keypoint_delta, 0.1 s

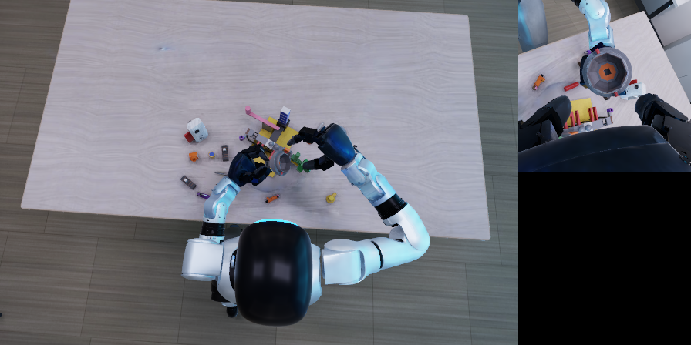R 95 731 217, -79 60 -11, -55 -62 56, 66, tips -22 51 129, -21 127 127, -51 51 53. L 18 773 203, 72 -68 -14, 25 7 96, 15, tips 1 72 125, 2 93 130, 43 43 56. Camera 996, 0 97 23, 100 0 0

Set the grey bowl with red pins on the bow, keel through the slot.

R492498489502504498491485492t500500500i500499500m500500500 L500500500496499486504501515i500500500
